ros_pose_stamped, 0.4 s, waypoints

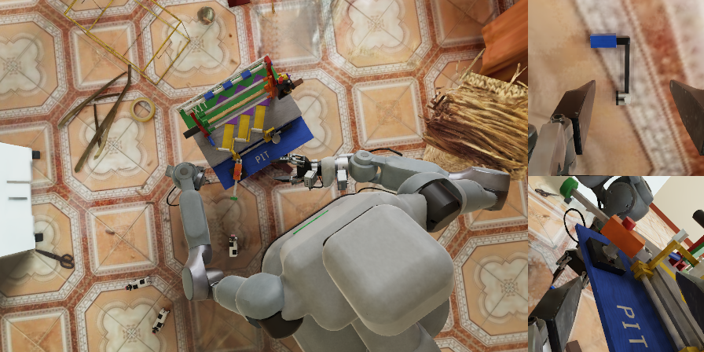R 273 16 350, 54 83 -16, 69 -32 65, 70. L 425 271 54, 1 -1 -100, 65 -76 2, 54. Camera 223 91 1533, 4 -3 -100, -56 -83 0
right_pose: {position: {x: 0.2734, y: 0.0162, z: 0.3503}, orientation: {x: -0.497, y: -0.576, z: -0.643, w: 0.088}}
right_gripper: {position: 0.0698}
left_pose: {position: {x: 0.4248, y: 0.2712, z: 0.0540}, orientation: {x: 0.939, y: 0.344, z: 0.003, w: 0.008}}
left_gripper: {position: 0.0541}

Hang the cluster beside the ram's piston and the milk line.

right_pose: {position: {x: 0.2735, y: 0.0161, z: 0.3503}, orientation: {x: -0.497, y: -0.576, z: -0.643, w: 0.088}}
right_gripper: {position: 0.0700}
left_pose: {position: {x: 0.4235, y: 0.2726, z: 0.0125}, orientation: {x: 0.938, y: 0.347, z: 0.003, w: 0.003}}
left_gripper: {position: 0.0388}
